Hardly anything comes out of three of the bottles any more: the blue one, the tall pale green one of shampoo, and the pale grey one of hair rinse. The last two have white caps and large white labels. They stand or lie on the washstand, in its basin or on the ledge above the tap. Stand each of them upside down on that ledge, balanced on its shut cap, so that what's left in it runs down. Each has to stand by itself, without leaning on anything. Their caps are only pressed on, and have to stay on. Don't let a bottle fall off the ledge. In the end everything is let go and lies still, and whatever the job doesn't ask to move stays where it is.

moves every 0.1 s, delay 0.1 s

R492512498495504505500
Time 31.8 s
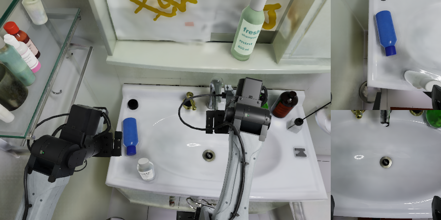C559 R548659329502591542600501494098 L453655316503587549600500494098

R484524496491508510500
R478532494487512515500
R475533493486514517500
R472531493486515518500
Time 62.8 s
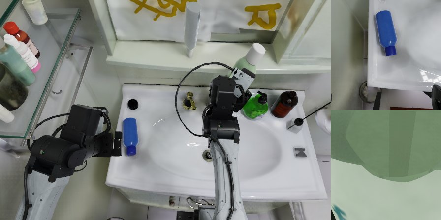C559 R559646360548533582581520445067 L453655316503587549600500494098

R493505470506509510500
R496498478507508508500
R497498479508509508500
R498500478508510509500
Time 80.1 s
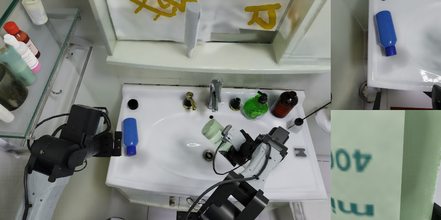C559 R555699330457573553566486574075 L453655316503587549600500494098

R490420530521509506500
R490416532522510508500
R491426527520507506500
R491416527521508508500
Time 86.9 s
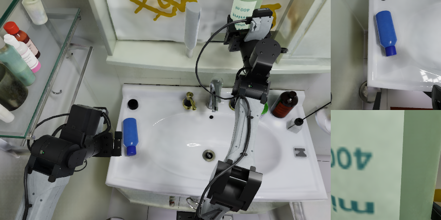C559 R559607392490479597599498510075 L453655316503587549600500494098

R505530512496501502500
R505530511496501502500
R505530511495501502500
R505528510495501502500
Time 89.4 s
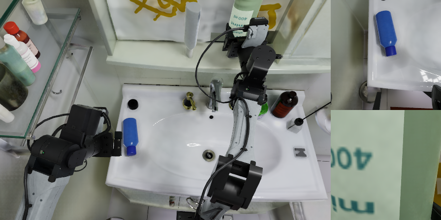C559 R560614394491481598600499509084 L453655316503587549600500494098

R500504501499500501514
R500504501
R500504501
R500504501
R500504501
R500504501
R500504501
R501504501
R501504501
R500503501
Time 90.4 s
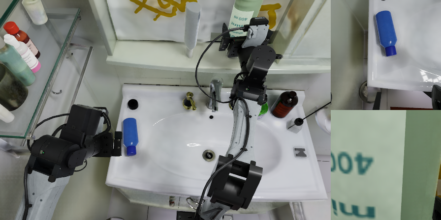C559 R560614394491481598600500509097 L453655316503587549600500494098

R500504501
R500503501
R500502501
hold
hold
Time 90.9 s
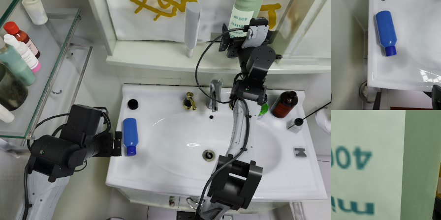C559 R560615394491482598600500509097 L453655316503587549600500494098

R502500489
R504499478
R505495463
R505480449504500498500
R504472452506499497500
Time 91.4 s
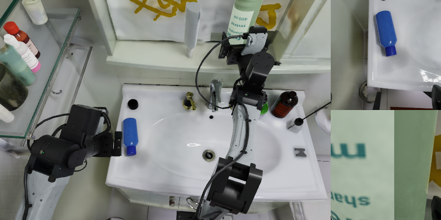C559 R562621389493487599600503508097 L453655316503587549600500494098

R501474453505498497500
R500483457503498498500
R501488459502498498500
R499486469503498498500
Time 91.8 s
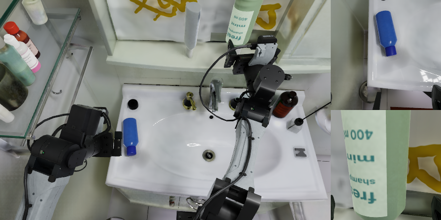C559 R563617376493485599600502508097 L453655316503587549600500494098

R498486473503498498500
R498488475502499499500
R499488474
R498485475503499498500
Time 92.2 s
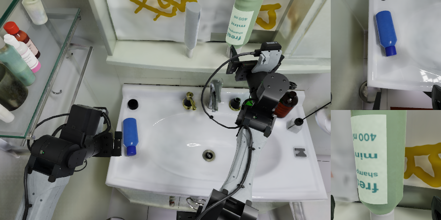C559 R563617371492485599600502508097 L453655316503587549600500494098

R498485478503499498500
R499488480502499498500
R499489481
R499489481502499498500
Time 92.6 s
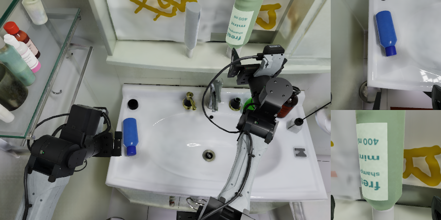C559 R563616367492485599600502508097 L453655316503587549600500494098

R498488481503499498500
R498489484503499498500
R498490487503499498500
R498490489
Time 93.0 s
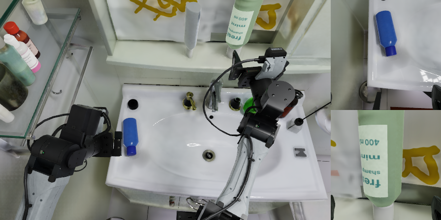C559 R563615365492484598600502509097 L453655316503587549600500494098

R498489489503500498500
R498488489503500498500
R498488489503500498500
R498490491
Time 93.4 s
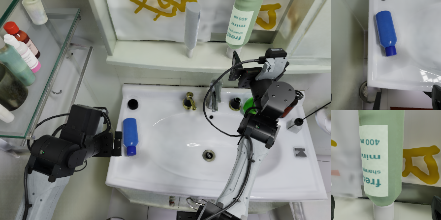C559 R563614364492483598600501509097 L453655316503587549600500494098

R499494495
R500498499
hold
hold
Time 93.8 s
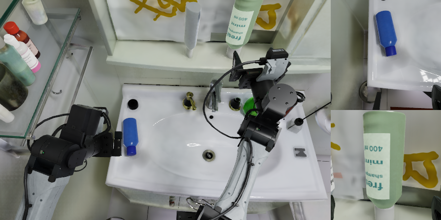C559 R563613362491482598600500509097 L453655316503587549600500494098

L502512508498499501500
L504525516495497501500
L505533519493497502500
L505540521491496502500
L504539521493495502500
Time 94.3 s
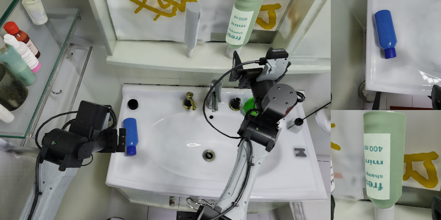C559 R563612362491482598600500509097 L455663321501589545600501496098

L504536519493495502500
L503538518493494503500
L503539520493494503500
L501537519494494503500
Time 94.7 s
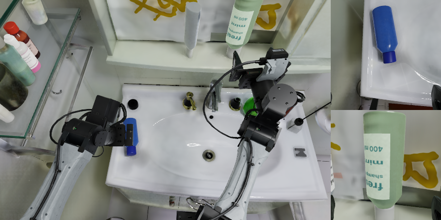C559 R563612362491482598600500509097 L457674328498592539600502499098

L501539518493494503500
L501540518494494504500
L501538517494494504500
L501540517494493503500
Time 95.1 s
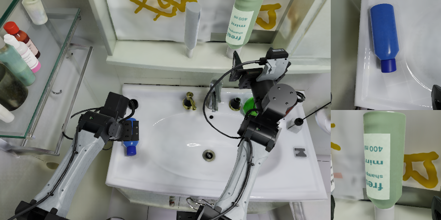C559 R563612362491482598600500509097 L459685335495594533600504503098

L501538518494493503500
L501537517494494503500
L500526511496495503500
L500519511499496502500
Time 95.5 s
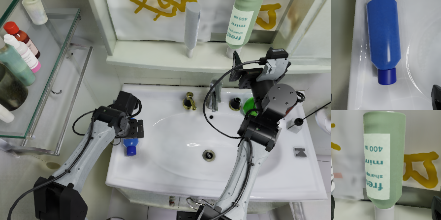C559 R563612362491482598600500509097 L460697340491596526600507507098

L499514511500496501500
L498517509499497501500
L498518508498497502500
L499515506499498502500
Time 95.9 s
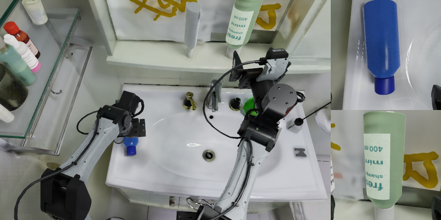C559 R563612362491482598600500509097 L461700343491596527599507509098

L498514505499497502500
L498513505499497501500
L498514504498497502500
L497515504498498502500
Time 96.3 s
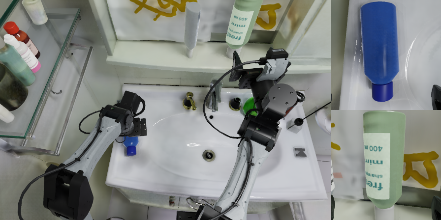C559 R563613363491482598600500509097 L461703344491596526599507510098

L497512504
L497508503
L497507501
L496507501
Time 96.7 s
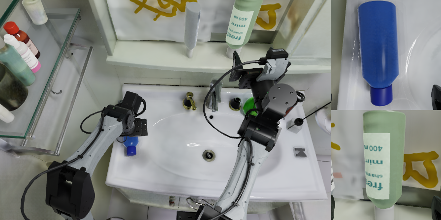C559 R563613363491482598600500509097 L462705345491596526599507510098

L496507501
L496506500
L497504499
L498503499
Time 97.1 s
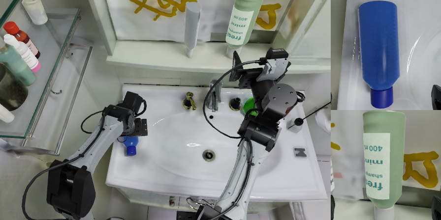C559 R563613363491482598600500509097 L461706345490596525599508510098

L498502499
L499501499
hold
hold
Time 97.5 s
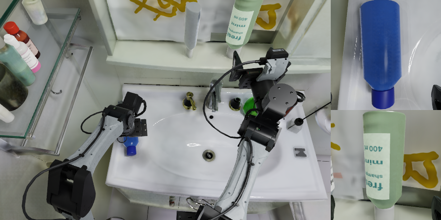C559 R563612363491482598600500509097 L461706345489596525599509511098

hold
L499515504500499500485
L498529508500499500485
L497531506498499500493
L496530504
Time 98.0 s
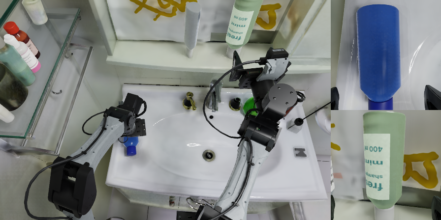C559 R563612362491482598600500509098 L460714347489596525599509512084

L497523506
L498521506
L498519502
L499515502
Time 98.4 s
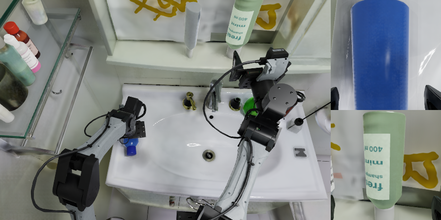C559 R563612362491482598600500509098 L459721350488596525599508514084

L500512502
L501510502
L501510501
L501510501
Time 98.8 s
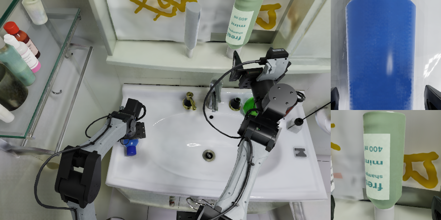C559 R563612362491482598600500509098 L459725350488596525599508515084

L500509501
L500509501
L501506500
L502504500499503500500
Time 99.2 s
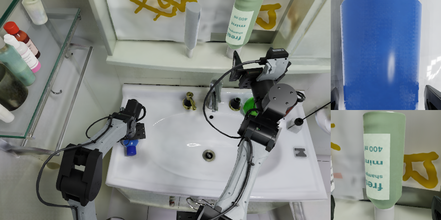C559 R563612362491482598600500509098 L458728351488596525599509515084

L502502500500503499500
L502501500500503499500
L502500499
L502499500
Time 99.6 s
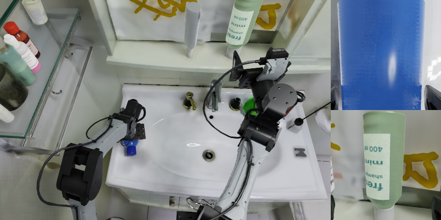C559 R563612362491482598600500509098 L458728351488596525599509514084

L503499500
L503499500
L502499500
L502499500
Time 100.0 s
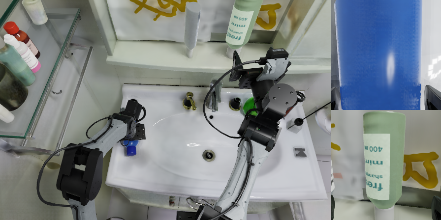C559 R563612362491482598600500509098 L458728351488596525599509513084

hold
hold
hold
L500499500500500500494
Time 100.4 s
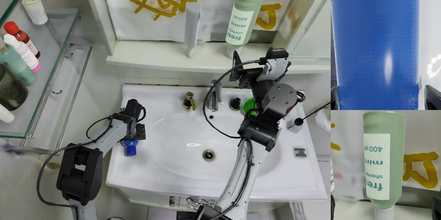C559 R563612362491482598600500509098 L458728351489596524599508512084

L500499500500500500494
L500499500500500500488
L500499501500500500488
L500499501500500500488
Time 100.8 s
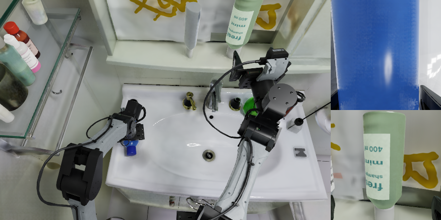C559 R563612362491482598600500509098 L458728351489596524599508512071

L500499501500500500488
L501499501500500500488
L500499500500500500488
L501499501501500500494
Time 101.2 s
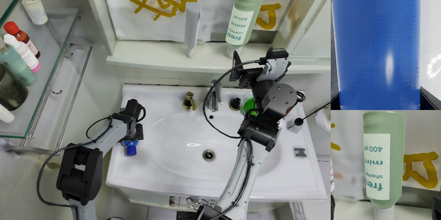C559 R563612362491482598600500509098 L458728351489596524599508512066

L501499501501500500494
L501488499501500500494
L502477498501500500504
L505457501507501500500
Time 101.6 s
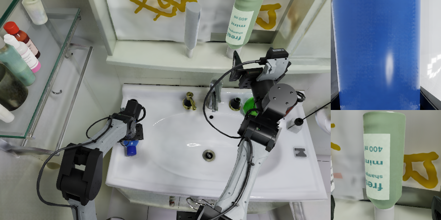C559 R563612362491482598600500509098 L458728349489597522599509512066

L508438506514501500500
L511419514524502500500
L511430515522502500500
L510429513524502501500
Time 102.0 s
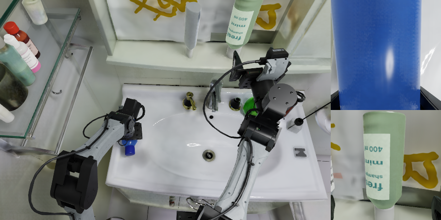C559 R563612362491482598600500509098 L460714349490594531599507510066

L508430511526502502500
L509421510530502502500
L508414505532503502500
L505414502531502502500
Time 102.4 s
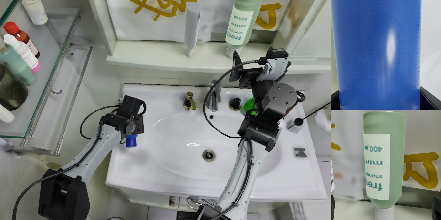C559 R563612362491482598600500509098 L464695352493584554600503508066

L502416500530502503500
L502417500529502503500
L502416502530502503500
L503415505530502502500
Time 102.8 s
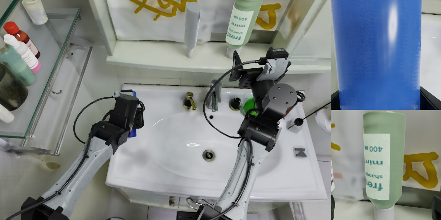C559 R563612362491482598600500509098 L466673353496566575600500504066

L503414511530502502500
L504413516530502502500
L506408523531502501500
L504425515524501500500
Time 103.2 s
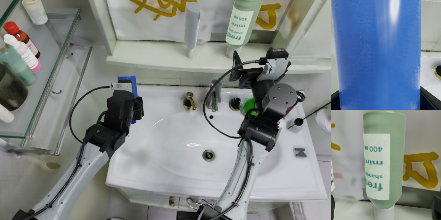C559 R563612362491482598600500509098 L469654360500544590600500500066

L504428518523501500500
L505432523523501501500
L507421530527502500500
L507417531528502500500
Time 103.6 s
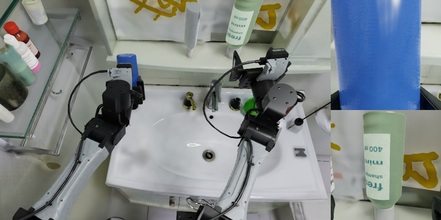C559 R563612362491482598600500509098 L472637368503523597600500497066

L506418532529503500500
L506430535529503500500
L508442537528504501500
L508460534523504502500
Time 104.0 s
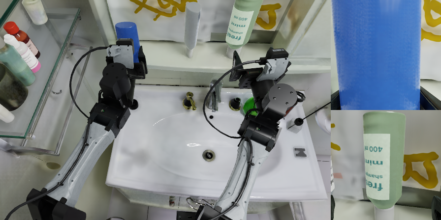C559 R563612362491482598600500509098 L475618382505493600600499495066

L506473528517504502500
L504476519514503501500
L503471512514503500500
L501466504513502499500
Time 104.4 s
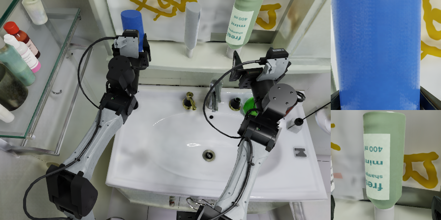C559 R563612362491482598600500509098 L478621394507485599600502493066

L500465501512502499500
L498467500511502498500
L498469500510501498500
L498472501509501498500
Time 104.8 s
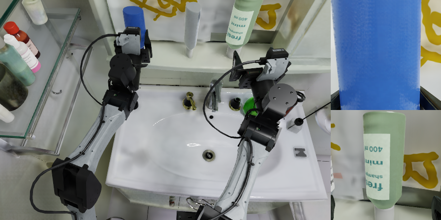C559 R563612362491482598600500509098 L478620396508481598600503492066

L498473501509501498500
L498473501509501498500
L497471499509501498500
L497469496509501498500
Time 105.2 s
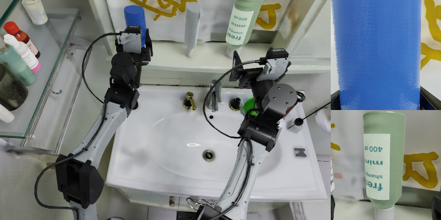C559 R563612362491482598600500509098 L479622399508481598600503492066

L497468493510501498500
L497467492510501498500
L497468492509501498500
L497475493506501499500
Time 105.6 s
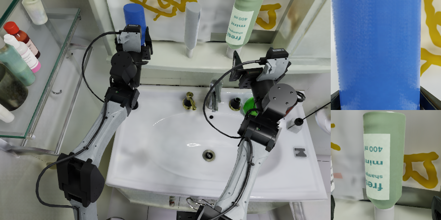C559 R563612362491482598600500509098 L478618399508477597600502492066

L498483495504501499500
L499490496
L500493497
L500494497
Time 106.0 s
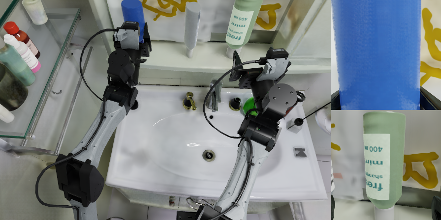C559 R563612362491482598600500509098 L478615399509474596600502491066

L499494497
L499495497
L499496497
L499496497
L499496497
L499496498
L499496498
L499496498
L499496498
L499496498
L500496498
L499496498
L499497498
L499497498
L500497498
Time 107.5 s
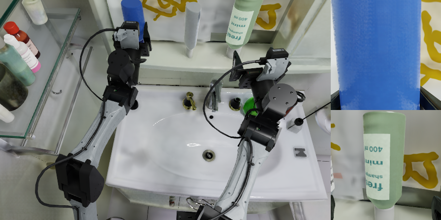C559 R563612362491482598600500509098 L478614398509474596600502491066

hold
hold
hold
L500502501
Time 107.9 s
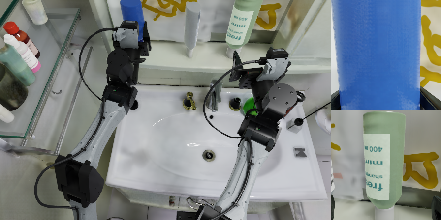C559 R563612362491482598600500509098 L478613398509473596600502491066

L500502501
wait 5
L501510505
L501517508500500499500
L502524511
L503533514496500499500
L504543517493500500500
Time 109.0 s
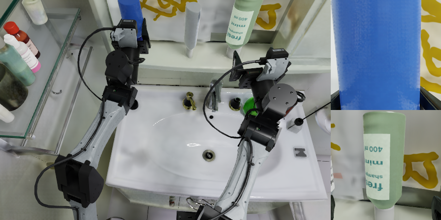C559 R563612362491482598600500509098 L478609397508467594600500491066

L504549518492500501500
L504550517492500501500
L504550517492500501500
L503546516492500501500
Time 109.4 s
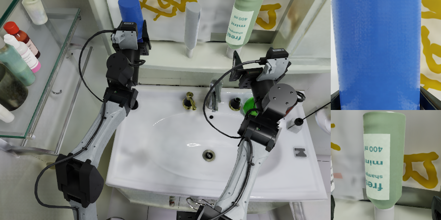C559 R563612362491482598600500509098 L478612397508467594600500491066

L503544516492500501500
L503545515493500501500
L503544515493500501500
L503543515492500501500
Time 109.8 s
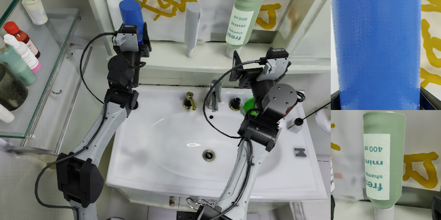C559 R563612362491482598600500509098 L478615397508467594600500491066

L503540515492500501500
L503538514493500501500
L503538514493500501500
L503538514493500501500
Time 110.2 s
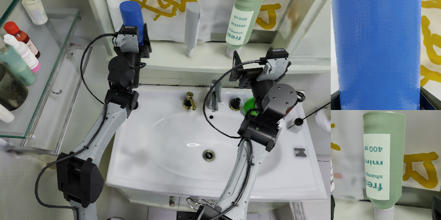C559 R563612362491482598600500509098 L478616397508467594600499491066

L503535514493500501500
L502527511495499501500
L501516506497500500500
L500503501
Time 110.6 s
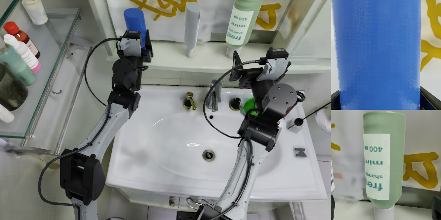C559 R563612362491482598600500509098 L479624400509472596600500491066

L500503501
L500503501
L500502501
L500502501
L500502501
L500502501
L500502501
L500502501
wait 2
L500502501499499500534
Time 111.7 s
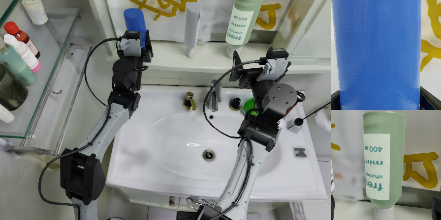C559 R563612362491482598600500509098 L478624400509472596600499491066

L500502501499499500534
L500502500499500501518
hold
hold
